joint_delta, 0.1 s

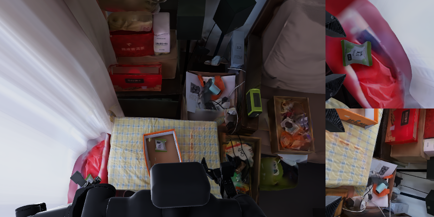R joints 60 -12 -2 -143 -6 23 1, 268 -225 166, 81 14 -58, 18 -98 2, 108. L joints 24 65 -51 -106 109 -32 41, 115 421 -57, 22 27 -94, 79 -62 1, 70. Camera 36 45 1410, 35 0 -94, 4 -100 1

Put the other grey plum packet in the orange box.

L464466505569521542484501
